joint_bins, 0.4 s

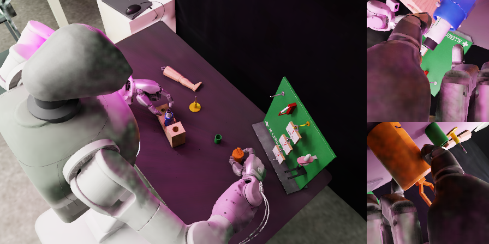R joints 36 -62 27 73 -79 -9 21, 469 -289 53, 16 69 -70, -98 22 -1, 42, tips -52 -71 200, -49 -125 200, -26 -78 97, -6 -81 91, 13 -87 80. L joints 45 -58 6 116 -93 -25 -21, 355 37 123, 6 -70 -71, 100 9 0, 42, tips -53 73 194, -54 127 195, -28 80 95, -8 83 91, 11 89 81. Camera -20 -527 1156, 33 39 -86, 77 -64 0

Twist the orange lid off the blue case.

128 129 128 127 128 128 129 0 128 128 128 128 128 128 128 128 128 128 128 128 128 128 128 130 126 129 132 129 130 126 112 128 128 128 128 128 128 128 128 128 128 128 128 128 128 128
